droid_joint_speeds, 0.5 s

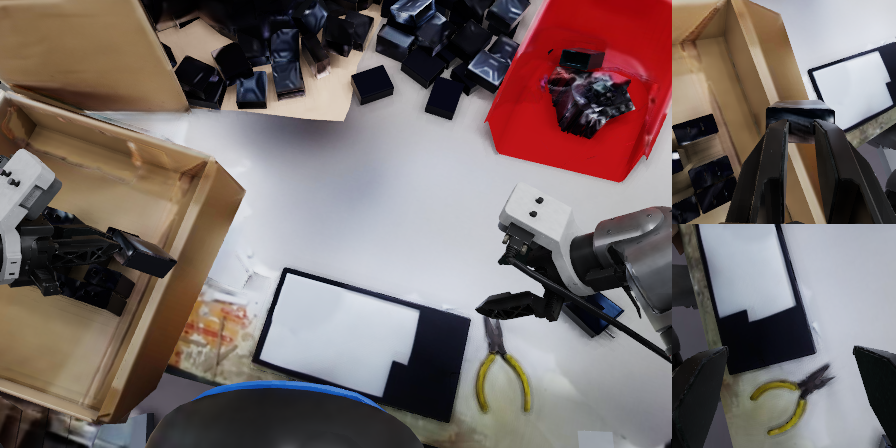R joints -46 -72 36 1 43 47 66, 244 -175 143, -3 59 -81, 81 -45 -37, 71. L joints -21 87 0 3 -58 57 -58, 257 232 192, 31 -64 -70, -58 -72 40, 14. Camera 91 -8 753, 33 1 -94, 4 -100 0

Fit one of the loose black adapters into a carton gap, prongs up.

[-0.13, -0.02, 0.17, 0.04, -0.20, 0.15, -0.01, 0.12, -0.16, 0.07, -0.12, 0.09, 0.08, 0.18, 0.11, 1.00]
